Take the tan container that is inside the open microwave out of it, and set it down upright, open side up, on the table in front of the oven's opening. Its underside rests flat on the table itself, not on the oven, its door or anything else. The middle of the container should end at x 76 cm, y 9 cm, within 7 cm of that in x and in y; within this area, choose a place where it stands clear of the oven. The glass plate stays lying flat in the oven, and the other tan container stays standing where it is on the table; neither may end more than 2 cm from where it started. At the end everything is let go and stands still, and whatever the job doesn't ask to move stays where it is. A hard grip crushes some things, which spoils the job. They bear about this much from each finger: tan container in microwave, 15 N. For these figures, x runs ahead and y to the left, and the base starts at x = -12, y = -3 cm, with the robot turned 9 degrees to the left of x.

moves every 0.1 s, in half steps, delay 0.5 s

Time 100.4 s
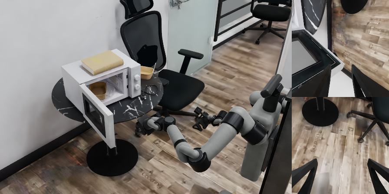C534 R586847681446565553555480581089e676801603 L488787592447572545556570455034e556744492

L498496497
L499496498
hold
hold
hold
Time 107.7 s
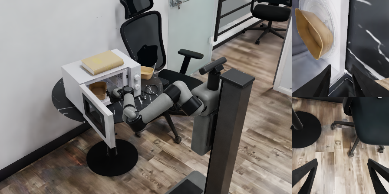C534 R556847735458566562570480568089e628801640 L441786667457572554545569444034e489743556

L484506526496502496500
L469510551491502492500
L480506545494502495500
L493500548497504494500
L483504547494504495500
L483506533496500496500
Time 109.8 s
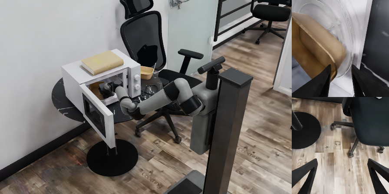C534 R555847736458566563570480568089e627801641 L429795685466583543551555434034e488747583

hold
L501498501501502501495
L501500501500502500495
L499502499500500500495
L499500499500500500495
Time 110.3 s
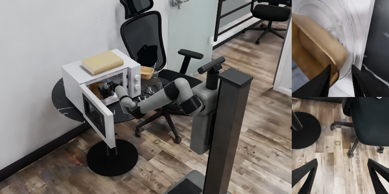C534 R555847736458566563570480568089e627801641 L428796686466584542552554433034e489747586

L499500499500500500495
L499500499500500500495
L500500500500500500495
L500500500500500500495
L500500500500500500495
L500500500500500500495
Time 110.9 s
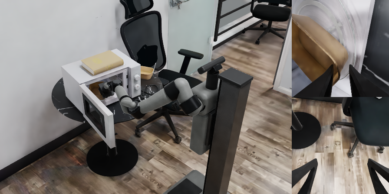C534 R555847736458566563570480568089e627801641 L428796686467584543551554433025e489747586

L500500500500500500495
L500500500500500500495
L500500500500500500495
hold
hold
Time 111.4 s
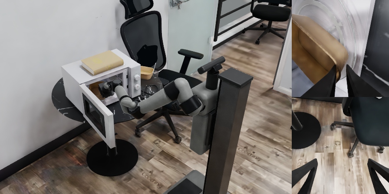C534 R555847736458566563570480568089e627801641 L428796686467584543551554433015e489747586

hold
hold
hold
L504490496
L507482493
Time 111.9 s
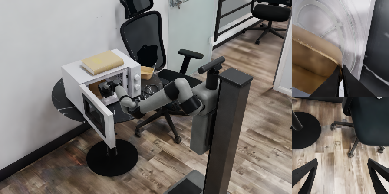C534 R555847736458566563570480568089e627801641 L428796686467584543551554433005e489747586

L515480484
L513484471
L516492466
L519496465
L516502471
L513506474
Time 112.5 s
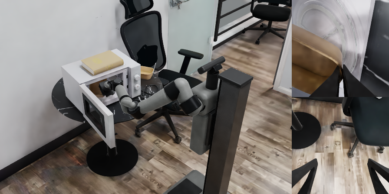C534 R555847736458566563570480568089e627801641 L430793686467583544550555433005e488747584

L512504478
L511504480
L509506481
L511506483
L512506484
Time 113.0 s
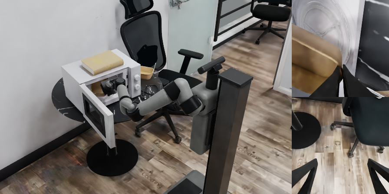C534 R555847736458566563570480568089e627801641 L433788681466583544550556434005e487744576

L509504484
L505504489
L501506493
L501508496
L503508497
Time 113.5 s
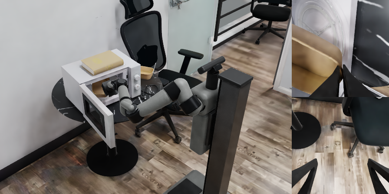C534 R555847736458566563570480568089e627801641 L436787678466583544550556434005e486743572

L503508497
L503508497
L501506496
hold
hold
hold
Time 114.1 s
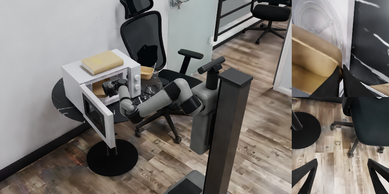C534 R555847736458566563570480568089e627801641 L436787676466583544550556434005e486743570

hold
hold
hold
hold
L526500486493498493500
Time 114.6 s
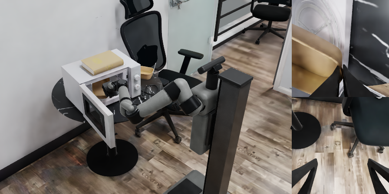C534 R555847736458566563570480568089e627801641 L437788676466584543551555434005e486743570

L554500471484494488500
L558498470484496488500
L551488474485496489500
L556492470484494488500
L554492477485494489500
L559494484487492491500
L562492487491490492500
L562490492494492495500
L562492495493492493500
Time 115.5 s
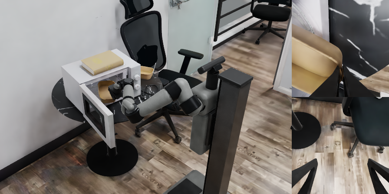C534 R555847736458566563570480568089e627801641 L450790669475592531559540430005e486740568

L566494496491490492500
L565490503494494495500
L558508508497496494500
L550528503496494496500
L534524502
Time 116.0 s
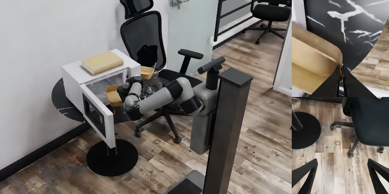C534 R555847736458566563570480568089e627801641 L465791663481596519569527433005e486736568

L514526508
L499530510
L502538507
L500528506
L496518507
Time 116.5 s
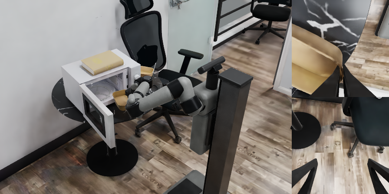C534 R555847736458566563570480568089e627801641 L479796661486598511575518436005e487736573

L497516509
L499518507
L499516507
L499510507
L499508507
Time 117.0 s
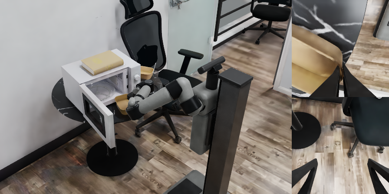C534 R555847736458566563570480568089e627801641 L481802661486598511575517436005e487741573

L499510510
L499514510
L499510507
L500502506
L499498507
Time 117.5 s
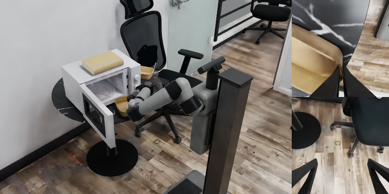C534 R555847736458566563570480568089e627801641 L481806661486598511575517437005e488743574

L499498507
L499498507
L499498507
L500498506
hold
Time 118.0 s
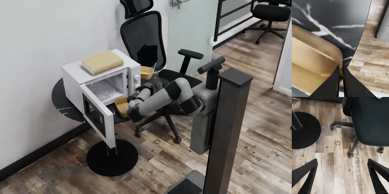C534 R555847736458566563570480568089e627801641 L481808661486598511575518437005e488744574

hold
hold
L499500501500498500531
L499500501500498500531
L500500500500500500518
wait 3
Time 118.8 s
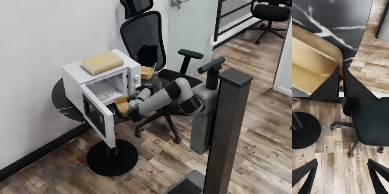C534 R555847736458566563570480568089e627801641 L481808662486598511575518436011e488744574

hold
L503476497
L505452494
L515438487
L516438474
L530448454
L538454442
L526474461
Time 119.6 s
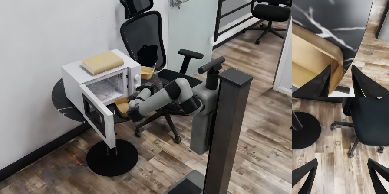C534 R555847736458566563570480568089e627801641 L482807662486598512574519436034e488743574

L505492483
L498502493
L500504494
L501504493
L501502493
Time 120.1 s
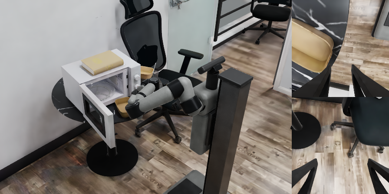C534 R555847736458566563570480568089e627801641 L488793655485598513574520435034e487734569

L501502496
hold
hold
hold
hold
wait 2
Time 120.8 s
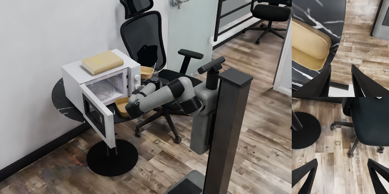C534 R555847736458566563570480568089e627801641 L489792654486598513574519436034e487733568

hold
hold
hold
hold
hold
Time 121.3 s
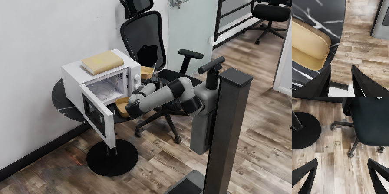C534 R555847736458566563570480568089e627801641 L489793654486598512574519436034e487733568

hold
hold
hold
hold
hold
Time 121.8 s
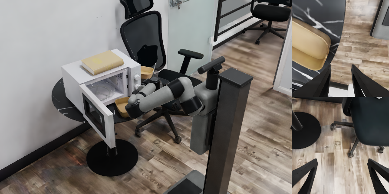C534 R555847736458566563570480568089e627801641 L489792654486598512574519436034e487733568

done
